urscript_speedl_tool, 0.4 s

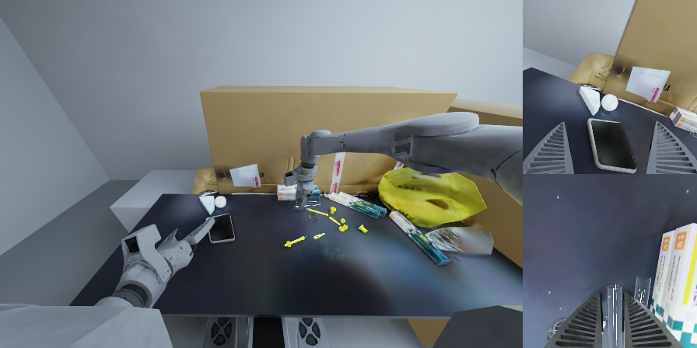R 196 561 552, 0 100 -1, -11 1 99, 29. L -221 426 324, 4 39 92, 93 -34 11, 119. Base. Camera 578, 0 55 83, 100 -1 0

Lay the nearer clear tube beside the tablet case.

speedl(in_tool([0.005, 0.013, -0.008, -0.03, 0.00, -0.03]), a=5) # right
rq_move(231) # right
speedl(in_tool([0.000, 0.000, 0.000, 0.00, 0.00, 0.00]), a=5) # left
rq_move(2) # left
set_base([0.000, 0.000, 0.000])
